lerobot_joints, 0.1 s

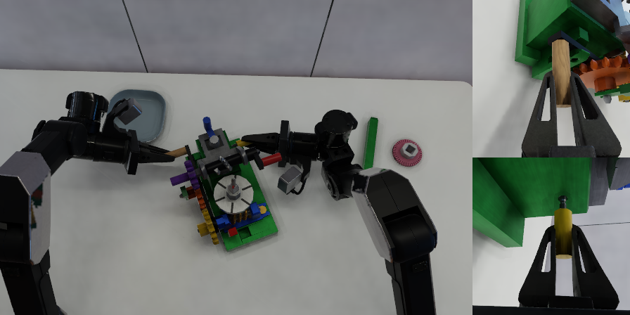R joints 20 137 -73 -57 63 -88, 441 -12 72, 10 99 -8, 17 6 98, 15. L joints -5 125 -92 37 -63 30, 402 155 77, 5 -92 -39, -72 -30 62, 15. Camera 71 4 894, 38 1 -93, 3 -100 0
{"right_j1.pos": 20.2, "right_j2.pos": 136.5, "right_j3.pos": -73.3, "right_j4.pos": -57.3, "right_j5.pos": 63.5, "right_j6.pos": -88.3, "right_grip.pos": 15, "left_j1.pos": -5.2, "left_j2.pos": 125.4, "left_j3.pos": -92.1, "left_j4.pos": 37.2, "left_j5.pos": -63.4, "left_j6.pos": 29.7, "left_grip.pos": 15}

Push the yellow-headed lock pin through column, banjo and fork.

{"right_j1.pos": 20.9, "right_j2.pos": 136.3, "right_j3.pos": -73.1, "right_j4.pos": -57.5, "right_j5.pos": 62.9, "right_j6.pos": -87.9, "right_grip.pos": 0, "left_j1.pos": -5.2, "left_j2.pos": 125.4, "left_j3.pos": -92.1, "left_j4.pos": 37.2, "left_j5.pos": -63.4, "left_j6.pos": 29.6, "left_grip.pos": 0}
